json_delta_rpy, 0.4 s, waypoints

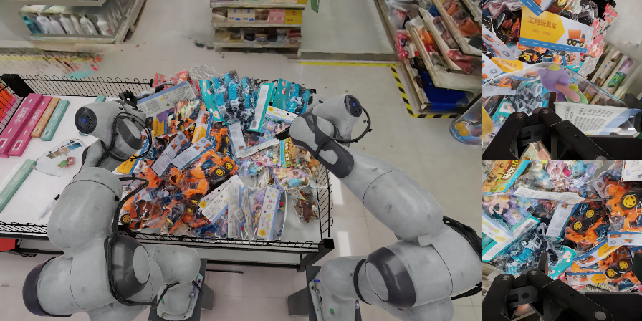R 509 -90 504, 35 42 -84, -66 74 9, 88. L 538 459 572, 72 -6 -69, 63 48 61, 72. Camera -129 46 1343, 51 3 -86, 5 -100 -1

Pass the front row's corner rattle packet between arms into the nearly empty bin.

{"right": {"position": {"x": 11.6, "y": -131.0, "z": -88.0}, "rotation": {"roll": 14.3, "pitch": 15.9, "yaw": -16.3}, "grip": 0.99}, "left": {"position": {"x": -47.4, "y": 156.4, "z": 10.3}, "rotation": {"roll": 0.7, "pitch": 2.0, "yaw": 30.9}, "grip": 0.37}}
